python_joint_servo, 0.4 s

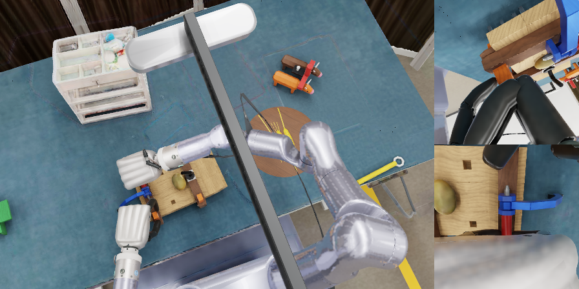R joints 66 -115 57 -52 132 28 72, 380 128 65, 0 0 -100, -8 100 0, 12, tips -11 99 106, -31 108 138, -31 74 86, -43 74 67, -58 71 57. L joints -23 -105 15 -92 79 88 31, 266 116 71, 7 -73 -67, 90 -24 36, 22, tips 19 97 115, 44 112 140, 34 77 77, 47 83 63, 62 81 51. Camera -24 59 1262, 33 -12 -94, -35 -94 0
right.servo_j([1.152, -2.006, 0.990, -0.903, 2.297, 0.492, 1.253])
right.gripper.move(0.012)
right.move_thumb(-0.011, 0.099, 0.106)
right.move_index(-0.031, 0.108, 0.138)
right.move_middle(-0.031, 0.074, 0.086)
right.move_ring(-0.043, 0.074, 0.067)
right.move_little(-0.058, 0.071, 0.057)
left.servo_j([-0.393, -1.825, 0.255, -1.609, 1.380, 1.536, 0.542])
left.gripper.move(0.022)
left.move_thumb(0.019, 0.097, 0.115)
left.move_index(0.044, 0.112, 0.140)
left.move_middle(0.034, 0.077, 0.077)
left.move_ring(0.047, 0.083, 0.063)
left.move_little(0.062, 0.081, 0.051)

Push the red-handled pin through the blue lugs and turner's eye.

right.servo_j([1.162, -2.014, 1.008, -0.873, 2.301, 0.507, 1.235])
right.gripper.move(0.000)
right.move_thumb(-0.011, 0.099, 0.107)
left.gripper.move(0.026)
left.move_thumb(0.019, 0.097, 0.114)
left.move_index(0.044, 0.111, 0.140)
